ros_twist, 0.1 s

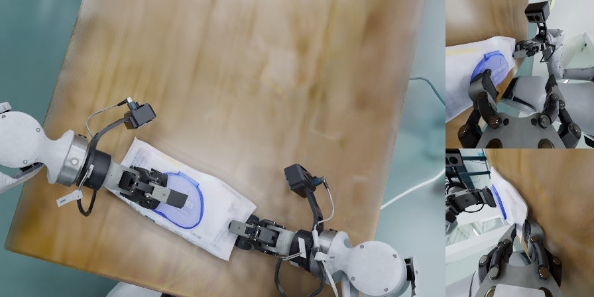R 227 21 17, 9 88 -47, -5 -47 -88, 16. L 251 126 92, -11 -92 -38, -6 -38 92, 100. Camera 216 41 936, 15 3 -99, 20 -98 0

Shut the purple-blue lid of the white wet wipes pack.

right_twist: {linear: {x: 0.003, y: -0.004, z: -0.004}, angular: {x: 0.00, y: 0.00, z: 0.00}}
right_gripper: {position: 0.000}
left_twist: {linear: {x: 0.012, y: 0.008, z: 0.031}, angular: {x: 0.00, y: 0.00, z: 0.00}}
left_gripper: {position: 0.101}
